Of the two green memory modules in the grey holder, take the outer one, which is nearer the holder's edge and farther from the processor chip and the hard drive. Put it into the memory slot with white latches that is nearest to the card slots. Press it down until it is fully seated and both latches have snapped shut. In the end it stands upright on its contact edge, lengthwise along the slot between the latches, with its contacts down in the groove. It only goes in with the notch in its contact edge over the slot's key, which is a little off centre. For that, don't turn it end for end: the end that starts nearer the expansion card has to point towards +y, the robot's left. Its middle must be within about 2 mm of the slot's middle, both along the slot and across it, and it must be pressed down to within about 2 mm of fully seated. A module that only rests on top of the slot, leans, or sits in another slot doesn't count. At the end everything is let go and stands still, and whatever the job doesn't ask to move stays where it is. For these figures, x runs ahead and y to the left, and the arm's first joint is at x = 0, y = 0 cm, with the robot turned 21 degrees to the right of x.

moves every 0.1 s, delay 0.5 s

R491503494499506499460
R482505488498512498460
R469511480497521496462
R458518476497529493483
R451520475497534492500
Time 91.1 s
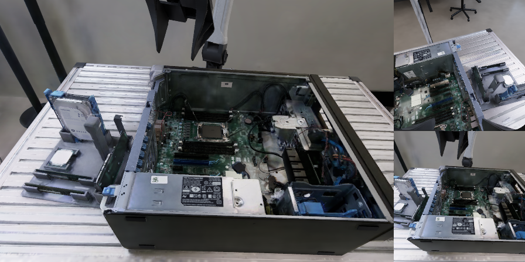C546 R489557355473561426406501535074

R449519476496536492500
R449517475495537492500
R448516475494538492500
R447518475493538493500
R446520475493538493500
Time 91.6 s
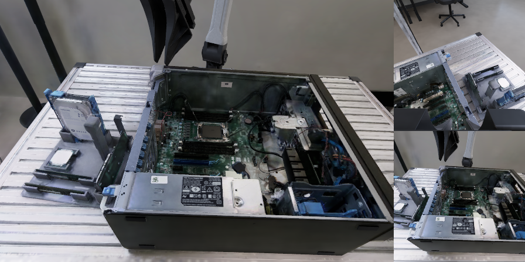C546 R481559347461558428414505550022

R445526474493538494500
R444531474493538494500
R444541475494537493500
R444547475494537493500
R446554476494533495500
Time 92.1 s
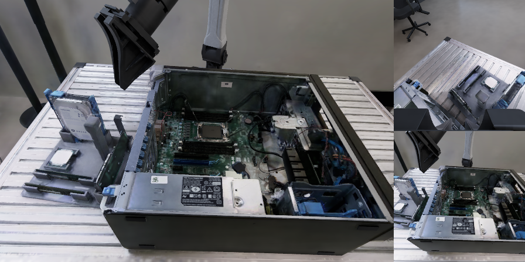C546 R462565335440559446443516581021

R449558476493530496500
R455564480495524497500
R459568483496520498500
R469562490498513498500
R477554494500509499500
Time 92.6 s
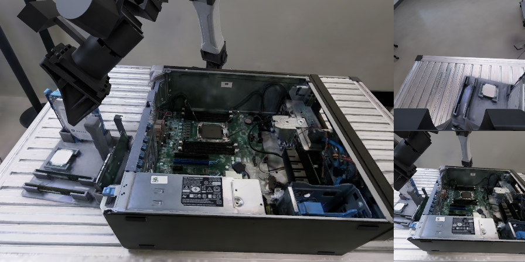C546 R439580320426561474487525596021

R485534498500506499500
R490518500500504500500
R493509502500503500500
R494509504500503500500
R495511504501503500500
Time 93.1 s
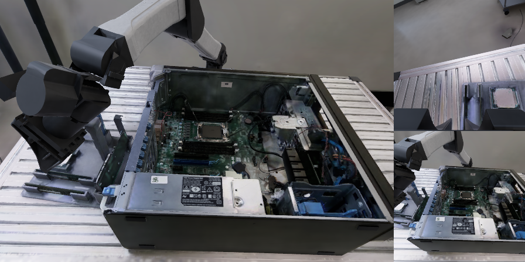C546 R426603312424563487508529595021

R495512505501503499500
R496513505502503499500
R497512504
R500509503
R501503501
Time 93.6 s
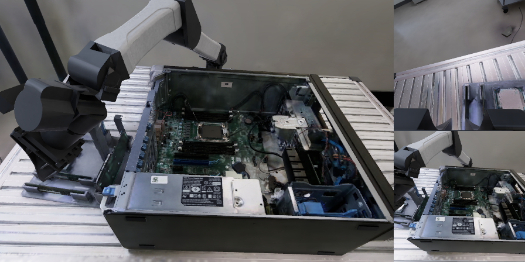C546 R424604311423563487509531595021

hold
hold
R501498499
R501498499
R500498499
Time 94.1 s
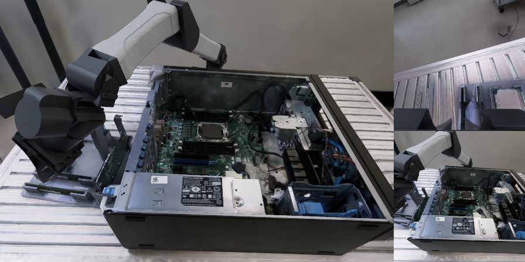C546 R423608312423563490512530595021

R501499499
hold
hold
hold
R501505497
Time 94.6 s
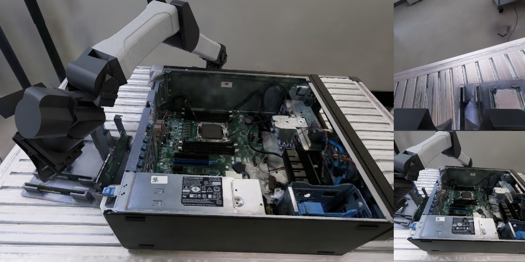C546 R423608312423563490512529595021

R502511495501498500500
R502516495
R502523497503499498500
R502528501505499497500
R502529501505499497500
R503523500504499498500
R502517499502499499500
R502510499
R501507499
R502508501
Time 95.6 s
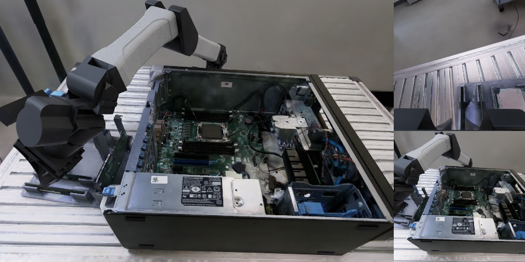C546 R422612311423564490512528595021

R503508501
R503508501
R503508501
R503508502
R502508502
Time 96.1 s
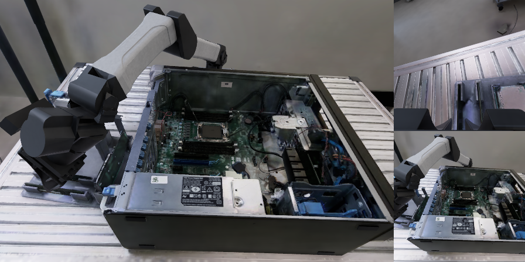C546 R422616311424564491512528595021

R503508502502499499500
R502504501
R502503500
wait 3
R501500499500499499486
R501500498500499499486
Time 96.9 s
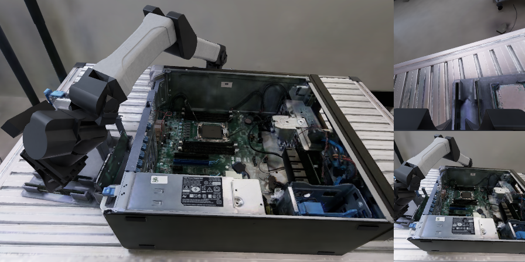C546 R423618312424565492512526596021

R500500496499499499500
R500500497499499499505
R500499496
R500499495498499500500
R500497495
R500496496
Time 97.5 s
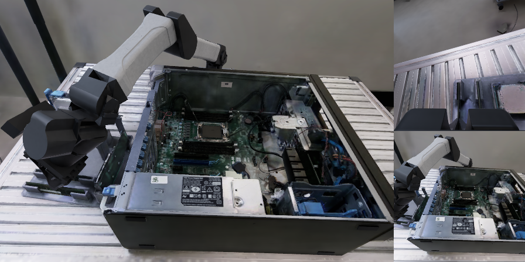C546 R423617311424565491511527596002

R500495496
R500493496
R500491495497499500500
R500489495497499500500
R500488496497499500500
R500487495496499500500
R500487495497499500500
R500487496497499500500
R500487495496499500500
R500487495496499500500
R500487496497499500500
R500487496497499500500
R500487496497500500500
R500487496497500501500
R499487496497500501500
R498488497497500501500
R498488497497500501500
R498489497497500502500
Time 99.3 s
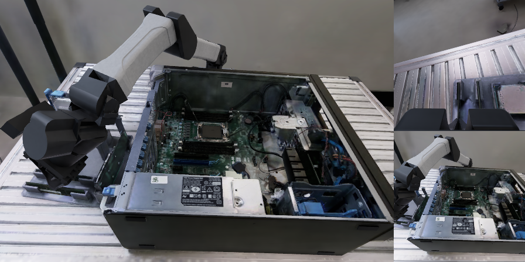C546 R423618311425565491511526596003

R498489498498501502500
R498490498
R498493499
R498494499
R499496499
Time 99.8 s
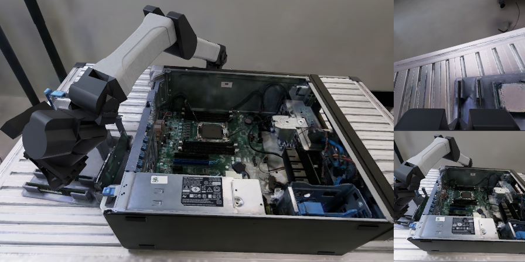C546 R423617311425566490510527596004

R499497499
R499497499
R499498499
hold
hold
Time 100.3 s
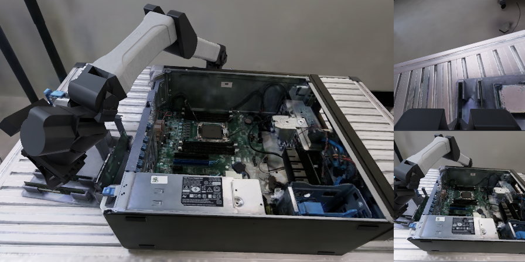C546 R423616310425565489510527596004

R501502500
R502502500
R501502500
R501502500
R501502500
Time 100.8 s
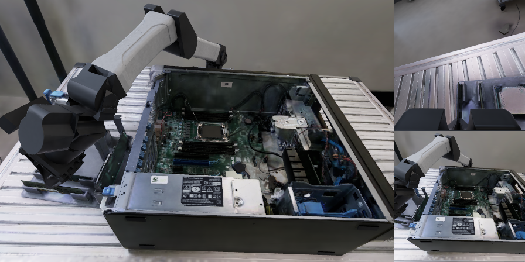C546 R422614310424564489511528595004

R501502500
R501501500500499499496
R501500501
R502499502
R502499503501500499500
R502499504
R502501505502500499505
R501500505
R501499505
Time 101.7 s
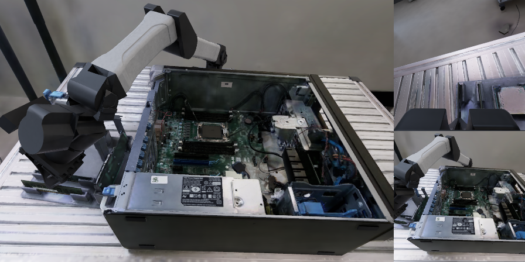C546 R422614310424564490511528595002

R501498505
R501497505
R501493504501500500500
R500489503500500501500
R499481503499500502500
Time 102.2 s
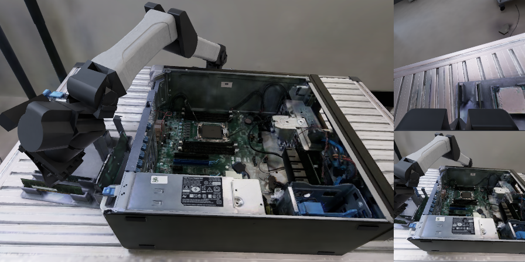C546 R423613311424564490511529595002

R499478503499500502500
R499475503498500503500
R499474504498500503500
R500484505
R500497505
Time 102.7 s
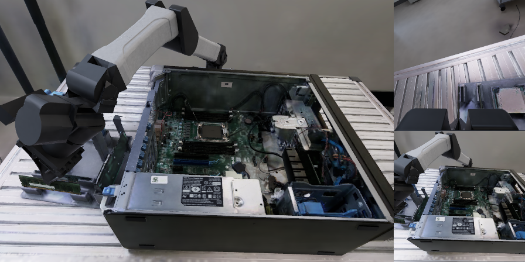C546 R423608310423563488511531594001

R500510506504500499500
R500517506505500499500
R500517506505500499500
R500518507506500498500
R501517507506500498500
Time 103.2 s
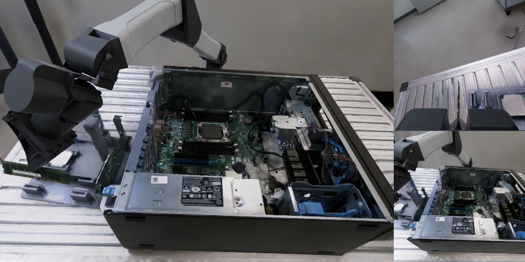C546 R422595309421559484510539592001

R500515506505500499500
R499514504504500499500
R499512504504500499500
R498508502
R498507502
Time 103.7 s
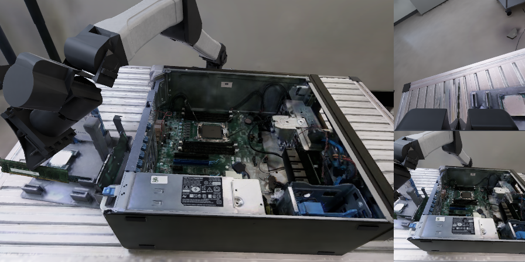C546 R422595309421558484510539592001

R498506501
R498506501
R498505500
R498501500
R498497499
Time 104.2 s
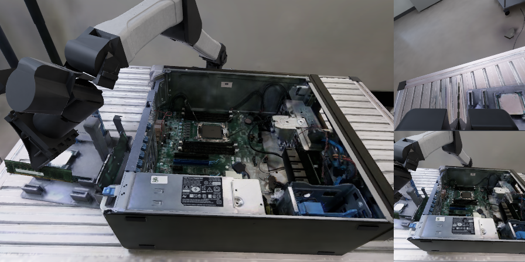C546 R423597310421560485510536593001

R499494499
R499495499
R500497499
R500497499
R500497499
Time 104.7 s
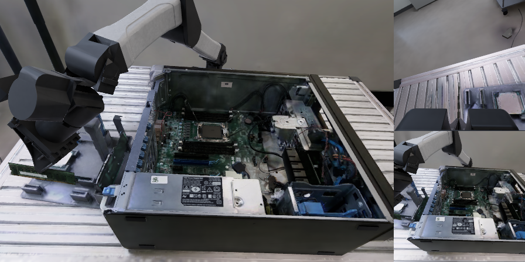C546 R423600311422561486510534594001

R500498500
R500498500
hold
R505479502500500500490
R509460503
R517436504499498503499
R524424502496496506499
R543430509500495503499
R556424514500495503499
R566427518499497503499
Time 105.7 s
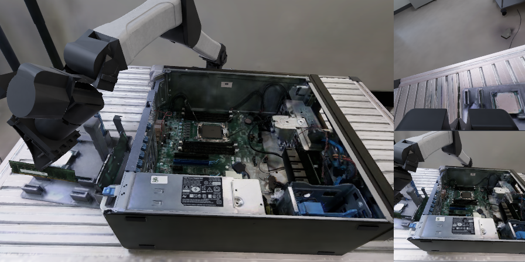C546 R424595313423562488511531595001

R572438522500499501499
R577461527504502499499
R576481526505503497499
R575489522501502499499
R575488524497501500499
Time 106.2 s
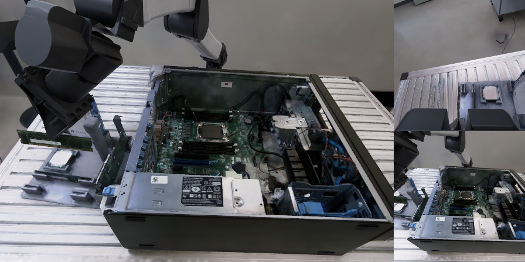C546 R440574317423562487504525597001

R575489530496499500499
R575493531495497500499
R569512530497498499499
R564530528500500497499
R549552523503506498499
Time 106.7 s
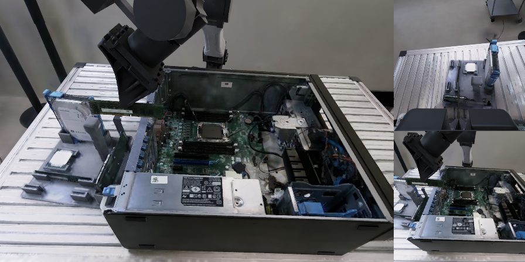C546 R470568326425566494501511599001

R536566519506510498499
R521575513504511499499
R513586509503509499499
R509576508502506499499
R507560511503504499499
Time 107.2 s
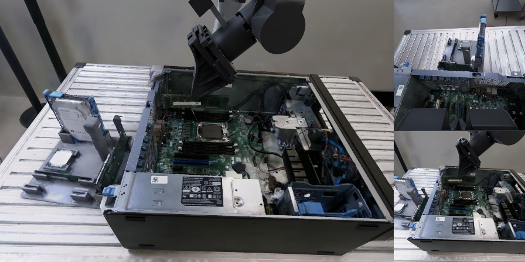C546 R501572337426567489494509599001

R506533509502502499499
R505517508
R504510507
R504510507
R504510507
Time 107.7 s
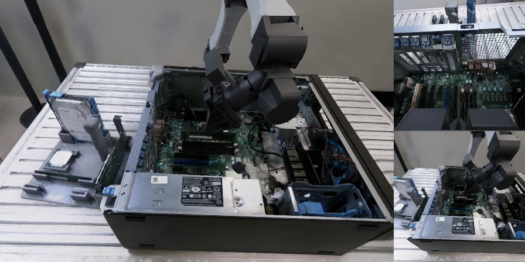C546 R508601340426567498502506600001

R504509507
R504507506
R503505503
R502503502
R501502501
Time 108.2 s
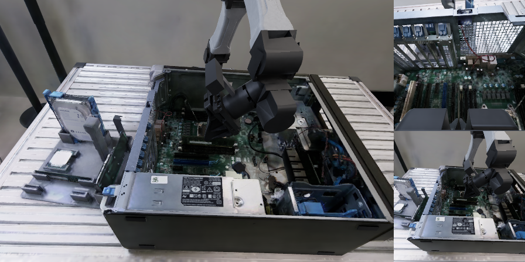C546 R508605340425567499503505600001

hold
hold
hold
hold
R501502497499500500499
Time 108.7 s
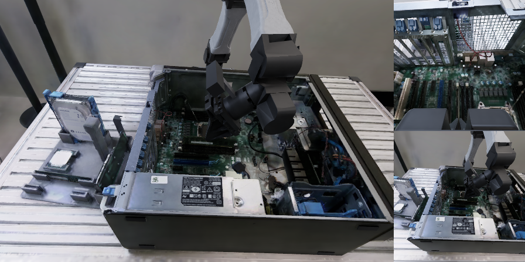C546 R509607342426567500504504600001

R502505493498499500499
R501508495500499500499
R500509500
R499506502
R499503501
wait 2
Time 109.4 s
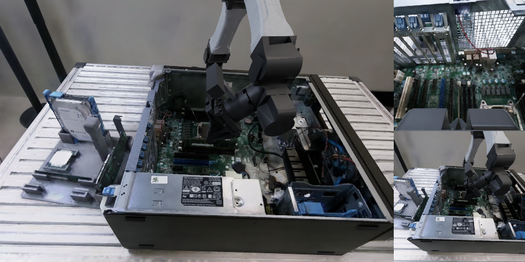C546 R510608341426568499503506600001

hold
R500500500
R500502500
hold
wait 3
R499502501
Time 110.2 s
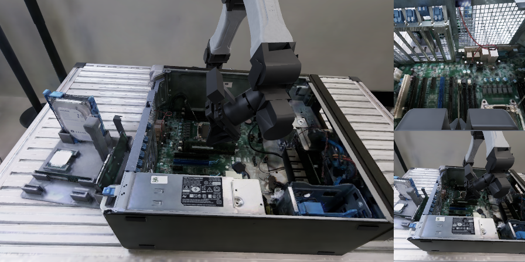C546 R510610341426568499503505600001

R499503501
R499505501502500500499
R499507502
R499508502
R499510503503501500499
R500511503504501500499
R500513504504501500499
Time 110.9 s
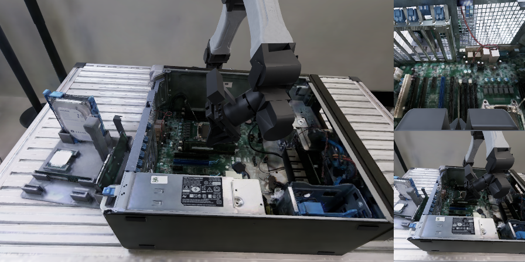C546 R510610340426567499503505600001

R501513503503501499499
R501507502
R501507503502502498499
R501507503502502498499
R501507503502502498499
R501507502
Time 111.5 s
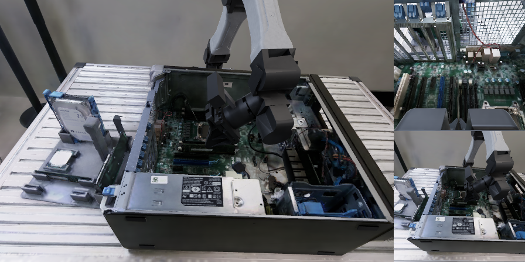C546 R509612340425566499502503600002

R501506502
R502506502
R502506502
R502506502
R501506502
R501506502
R502506502
R501500501501501499499
R500493500500500500499
R499489500
R500484500
R500480498500500501499
R501475496499500503499
R499481496498500503499
R500490493496499503499
R500491491495499502499
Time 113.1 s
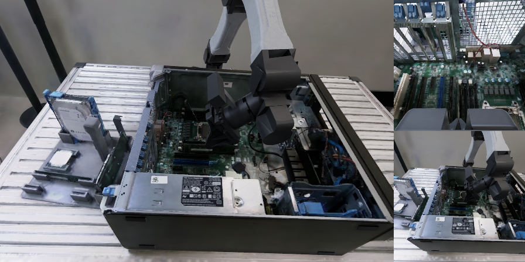C546 R509612340425566500502503600001

R500489491495499502499
R499488492495499502499
R499488491495499502499
R499488492495499502499
R499487492495499502499
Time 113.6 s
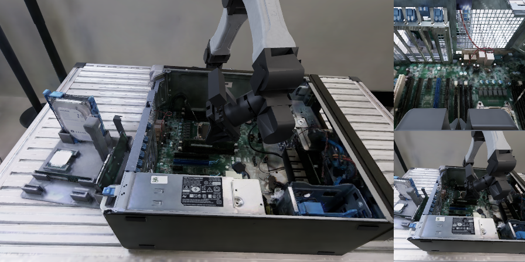C546 R509610342424565504503498600001

R499488492495499502499
R499488492495499502499
R499488493495500502499
R499490495496500501499
R499491496497500501499
R499493498
R500494498
R500496500
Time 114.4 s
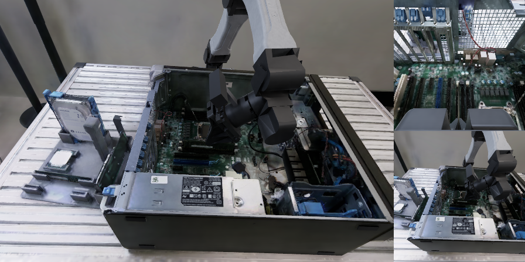C546 R509610341424565502502499600001

hold
hold
hold
hold
hold
